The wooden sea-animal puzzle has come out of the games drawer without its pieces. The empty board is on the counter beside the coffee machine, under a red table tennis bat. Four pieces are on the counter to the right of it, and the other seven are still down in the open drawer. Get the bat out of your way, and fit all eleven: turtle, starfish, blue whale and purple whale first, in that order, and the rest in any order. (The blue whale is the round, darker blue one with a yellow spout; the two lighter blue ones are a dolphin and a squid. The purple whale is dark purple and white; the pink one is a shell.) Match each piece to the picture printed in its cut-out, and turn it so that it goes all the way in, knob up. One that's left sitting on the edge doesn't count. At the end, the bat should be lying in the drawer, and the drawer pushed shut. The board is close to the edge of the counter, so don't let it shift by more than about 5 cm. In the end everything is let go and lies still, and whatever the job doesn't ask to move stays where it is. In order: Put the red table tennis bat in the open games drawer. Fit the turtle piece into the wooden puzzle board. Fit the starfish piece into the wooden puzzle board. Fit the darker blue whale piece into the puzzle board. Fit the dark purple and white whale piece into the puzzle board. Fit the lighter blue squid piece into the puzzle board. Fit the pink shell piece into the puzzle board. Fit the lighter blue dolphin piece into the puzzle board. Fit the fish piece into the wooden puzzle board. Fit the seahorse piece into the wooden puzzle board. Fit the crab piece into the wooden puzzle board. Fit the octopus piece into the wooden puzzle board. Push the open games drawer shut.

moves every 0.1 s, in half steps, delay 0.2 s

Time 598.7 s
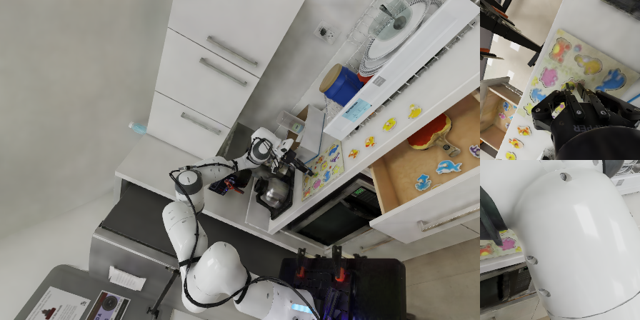C509 R441635519485597482497518598026e382507455

R501452496
R497460492
R494472487
R493482485
R494484483
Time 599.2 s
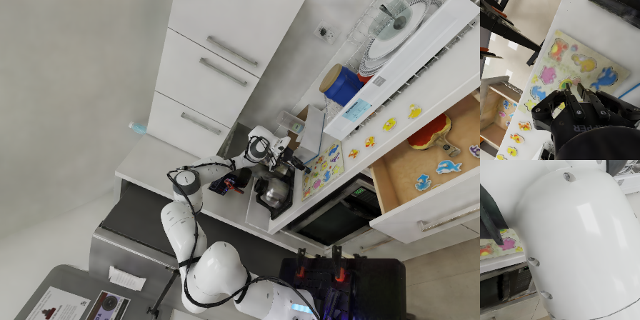C509 R442630521486598484498516599026e381506455

R494484483
R495486485
R498488489
R497492490
R498496495
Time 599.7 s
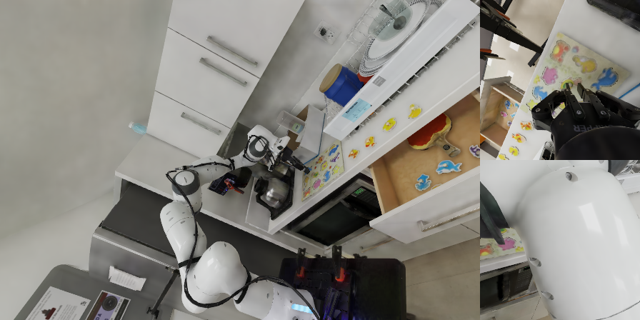C509 R442629520485597482497517598026e381505454

hold
hold
hold
hold
hold
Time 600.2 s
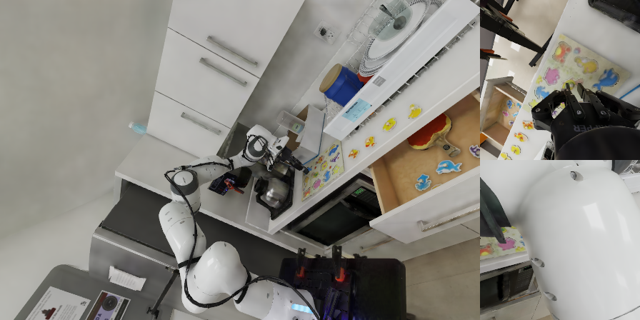C509 R441628519485597482497518598026e381504453

hold
R503496475
R503492448
R501492451
R500488444
R498486448
R498486448504494500500
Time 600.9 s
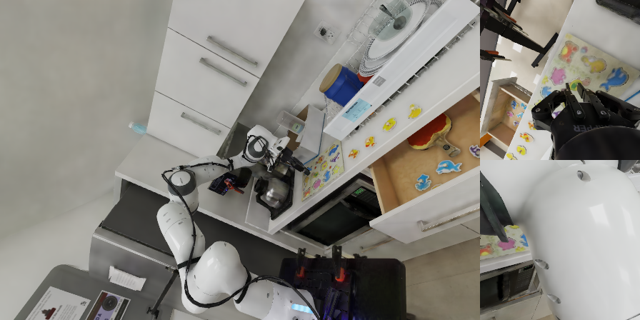C509 R442628512484597480499520598026e380501452

R499488452504494500500
R500490466504494500500
R502492473504494500500
R502494479504494500500
R503496480504494500500
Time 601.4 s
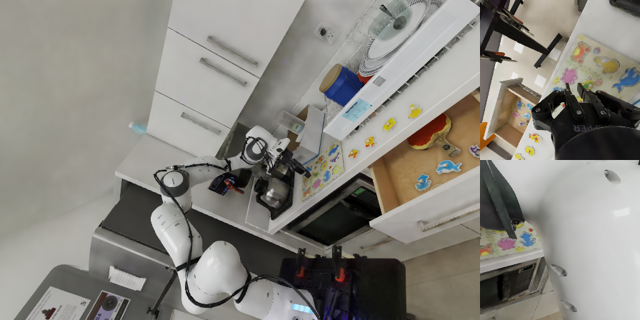C509 R441626504484597480500520598026e379495448

R505496482505494498500
R506496483505494498500
R506494483505494498500
R505494487505494498500
R505494491506494500500
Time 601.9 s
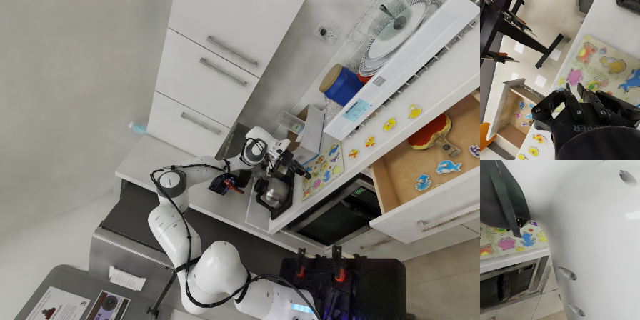C509 R441625500484597480500520598026e379493446

R505496498506494500500
R506498502505494498500
R507498505505494498500
R509500505505494498500
R507500505504494500500
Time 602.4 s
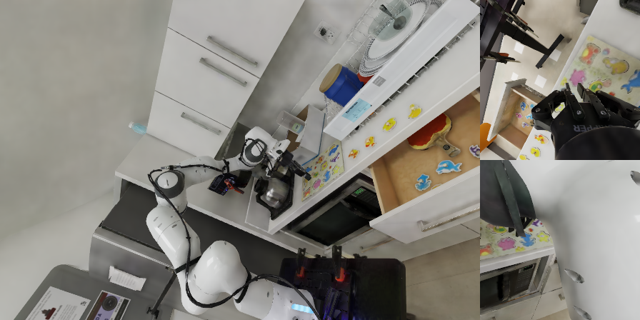C509 R441625499484597481499520598026e379492445

R506498502
hold
hold
hold
hold
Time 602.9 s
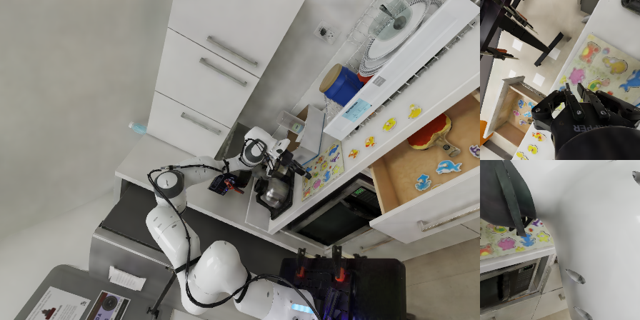C509 R442624499485597482497518598026e379491445

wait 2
R510500474501498503506
R523496447503496503506
R527494442503496503505
R532494429502496505500
R531496424504494506500
R534498417504492506500
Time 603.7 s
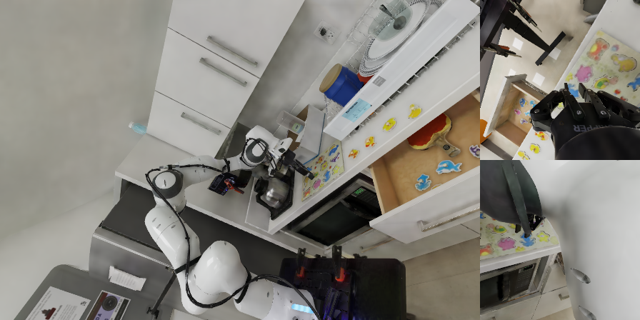C509 R446624491485597482494518598032e380490443

R526500437503494503500
R527500435502492505500
R528500432503492503500
R534500421502490505500
R529498436503492503500
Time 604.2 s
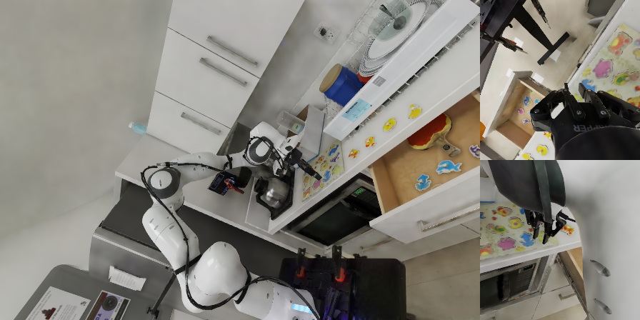C509 R451625478482597483490515598032e384487439

R532498433503492503500
R533498429503492503500
R537498420503490503500
R531498437501492503500
R532496433501492503500
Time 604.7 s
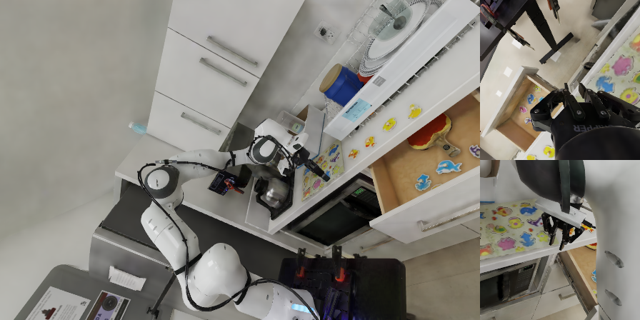C509 R457626465480597485485513598032e388485435

R535496430501490503500
R540498419503488503500
R533498436501490503500
R535502432501492503500
R537504431501492503500
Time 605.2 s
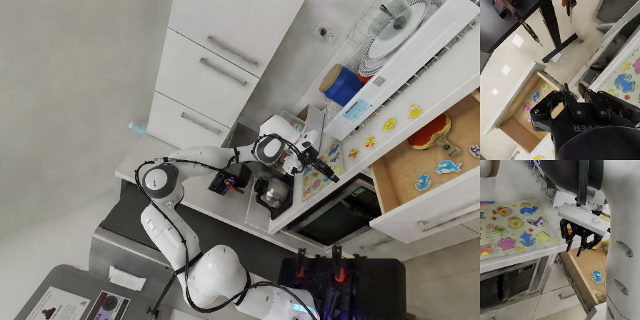C509 R463626451478597486480510598032e392484432

R541508419501490503500e537502476
R535508436499492502500e532502478
R536518434501492503500
R534528438501490503500
R540538430501490503500
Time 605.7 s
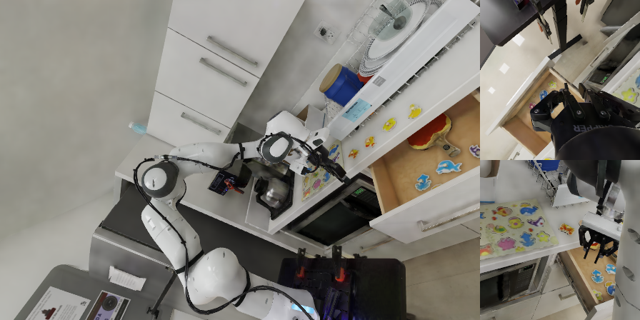C509 R468628439477596486476508597032e397485429

R534534444499492502500
R533550446499492504500
R533564453500490504500
R538578450500490504500
R537566465501494503500
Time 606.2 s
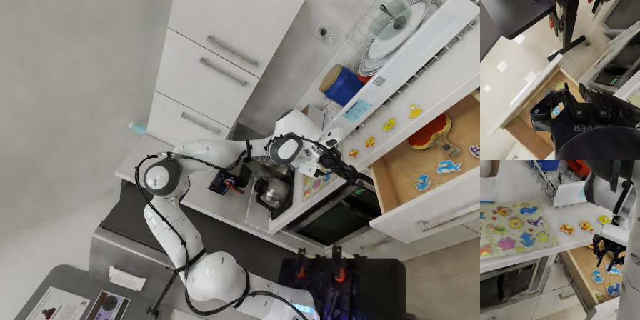C509 R472632427475596487471505596032e404487427

R536578473501494503500
R535588481503492503500
R534602483503492503500
R531586486501494503500
R530592490501494503500
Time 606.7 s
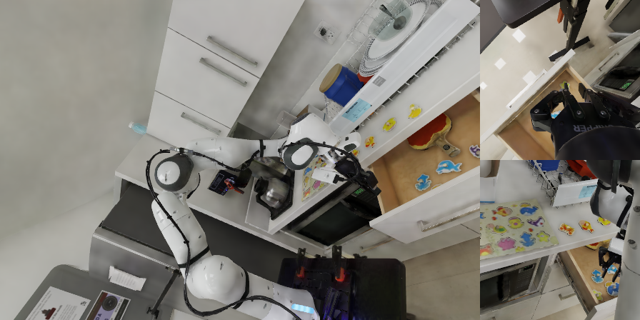C509 R474644420474596488466503594032e411494428

R526592499503494503500
R524592505503494503500
R523588502503496503500
R523570502
R522560504
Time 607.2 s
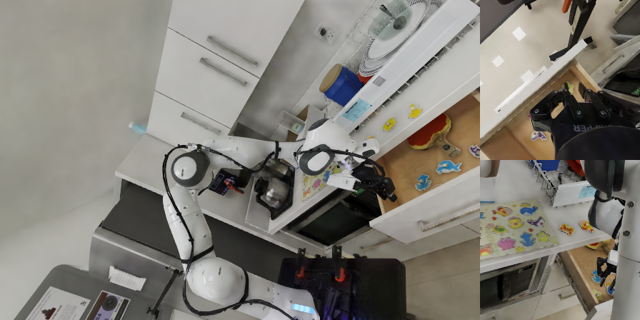C509 R475657418472595487462501593032e418502430

R521554508
R518550509502500501500
R518548509
R517546506504500501500
R517544506
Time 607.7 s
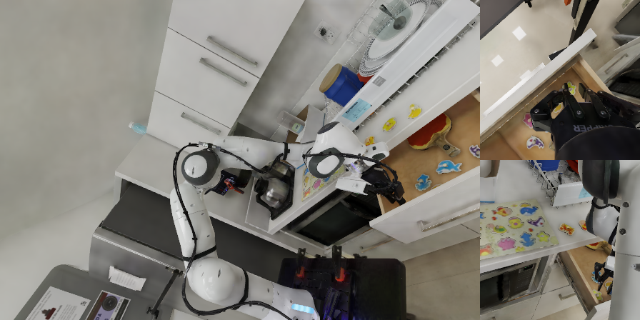C509 R476663418472595487461501592032e421508430

R515544506
R515542506502500501500
R515538506
R514532508
R514528508
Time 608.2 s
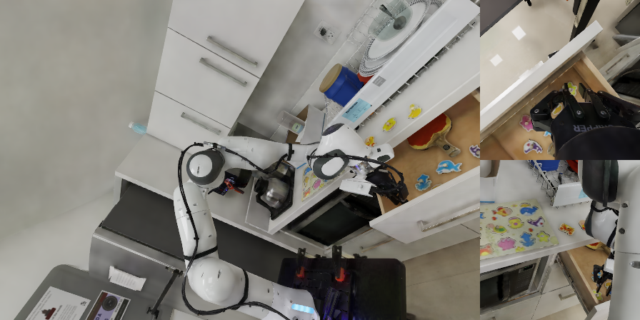C509 R476666418471595487461501592032e423511431

R514524508
R513522505
R513522505
R511522504
R507516503
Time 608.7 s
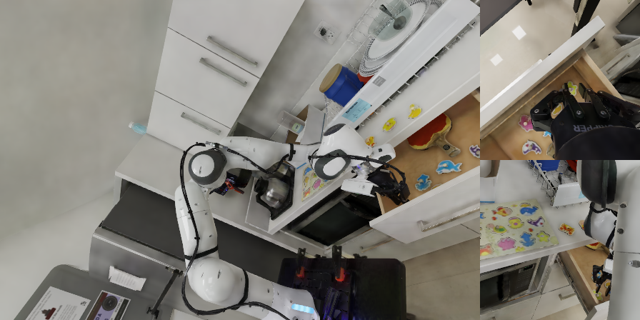C509 R477668418472595487461500592032e424513431

R504510501
hold
hold
R497494501
R497494501
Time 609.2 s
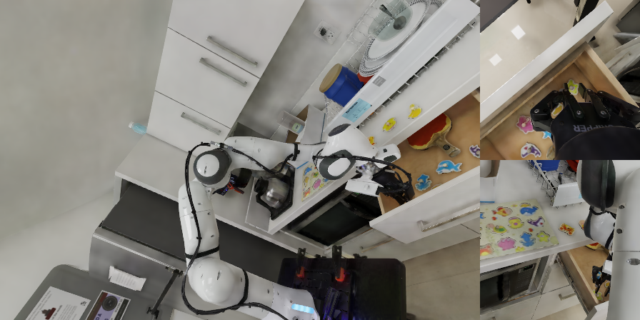C509 R478671419472595488461500592032e425515431

R496494500
R496494500
R496494500
R496494500
R496494500
R496494500
R500506506
R503516510
R503518510
R505526508
R507532505
R508536501
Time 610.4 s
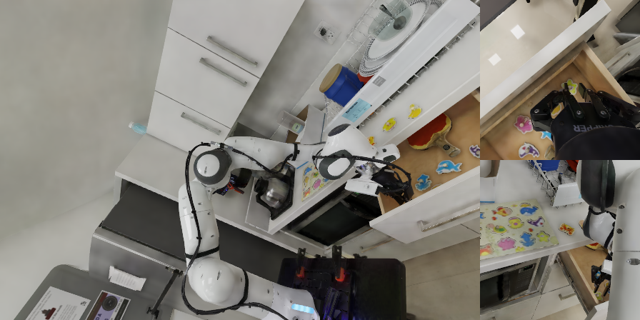C509 R478671420471595488461499592032e425516431

R509540499
R510534497
R511534498
R511534498
R513534499
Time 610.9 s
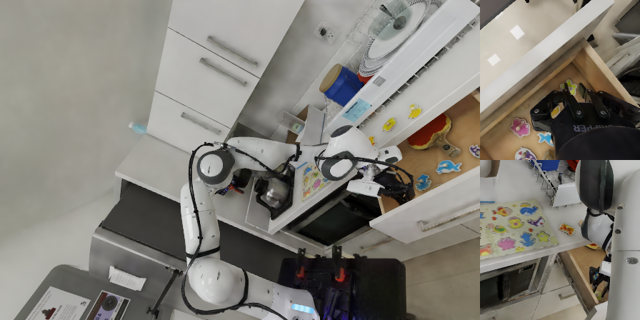C509 R477674420471595488461499592032e426518431

R511530498
R511526498
R511522498
R513520499
R513520499
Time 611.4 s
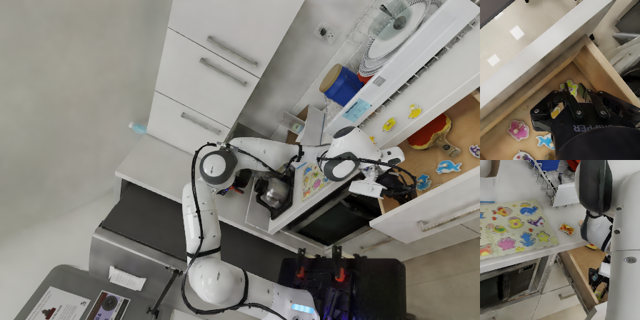C509 R477676420470595488461499592032e427520432

R511518498
R508514497
R505508498
hold
hold
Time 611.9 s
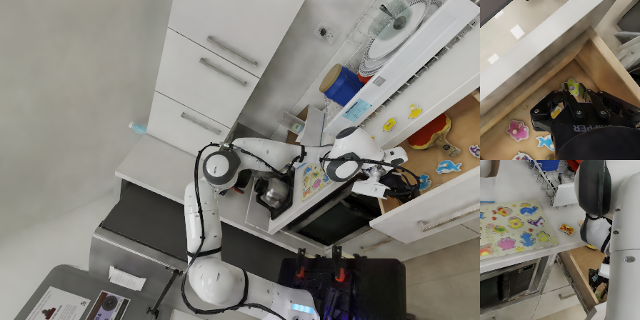C509 R479678420471595488461500592032e427522432

R499496502
R497496501
R497496501
R497496501
R496496500
R496496500
R496496500
R496496500
R496496500500500500468
R496494500500500500468
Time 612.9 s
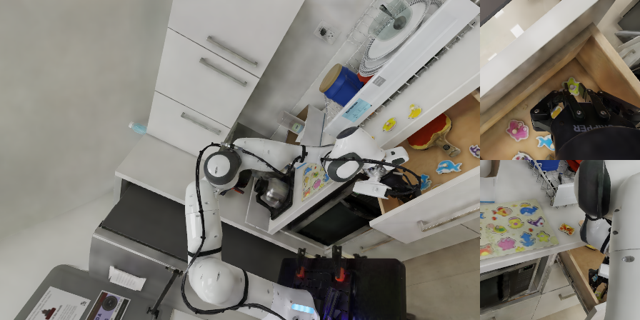C509 R479679420471595488461500592032e428522432

R498494499500500500471
R498494499500500500481
R496496499500500500488
R496496499500500500488
R496496499500500500488
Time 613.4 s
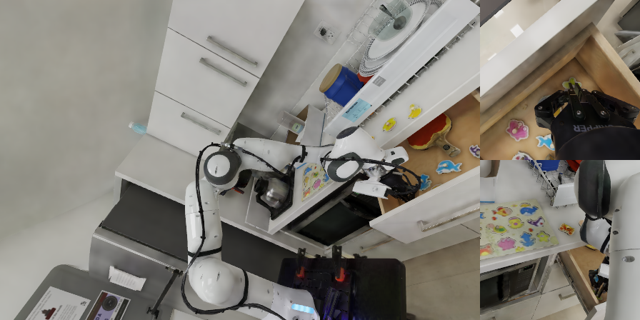C509 R479678420471595488461500592012e428522432

hold
hold
hold
hold
hold
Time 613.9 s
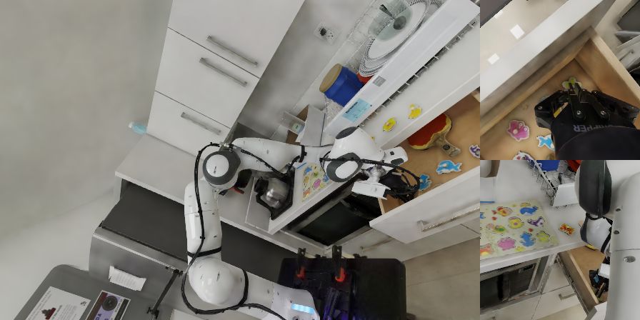C509 R479678420471595488461500592012e427520431

hold
R502464501
R502428501
R500384500502504501490
R496352499504506501490
R491334501505508504490
R485328505505508504490
R486332520505508504490
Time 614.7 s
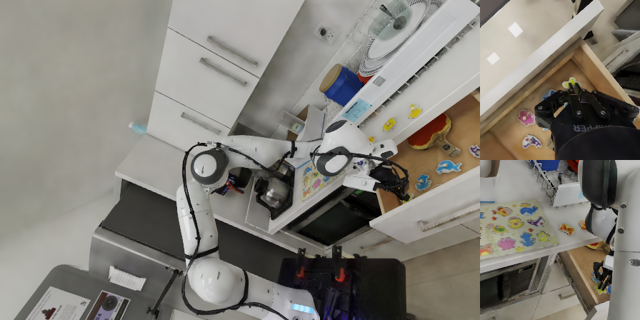C509 R481662421473596492463498593012e422509429

R485338533505508504490
R492356561505508504490
R497372580502508505490
R502412589500508504490
R509444589499506504490
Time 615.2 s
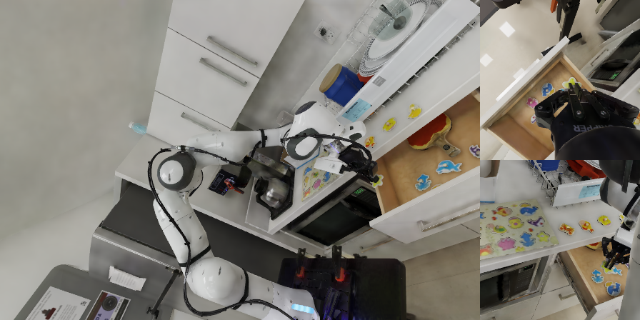C509 R482634431473596500469492595012e413492424

R516470577499506504490
R519488578499504504490
R520496583499504504490
R523502592499506504490
R520508572499504504490
